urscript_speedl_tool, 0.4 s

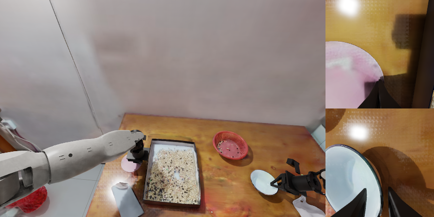R 515 741 306, -41 86 29, 85 48 -22, 27. L -111 763 433, 1 100 8, 100 0 -9, 0. Base. Camera 778, 1 67 74, 100 -1 0

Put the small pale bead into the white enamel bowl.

speedl(in_tool([-0.006, -0.032, -0.090, -0.08, 0.00, 0.03]), a=5) # right
rq_move(179) # right
speedl(in_tool([0.006, 0.003, 0.016, -0.01, 0.02, -0.01]), a=5) # left
rq_move(253) # left
set_base([0.000, 0.000, 0.000])
